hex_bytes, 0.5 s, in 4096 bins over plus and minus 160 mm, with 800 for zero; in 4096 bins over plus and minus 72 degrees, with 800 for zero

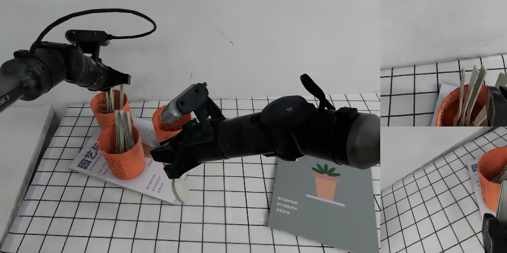R -66 381 289, -81 52 26, 44 25 86, 9. L -210 413 527, 5 72 69, 99 4 -12, 1. Camera 580, -3 74 67, 100 4 0

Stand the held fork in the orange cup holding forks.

800800800800800800FFF8077F97FA8017FE80AFFF
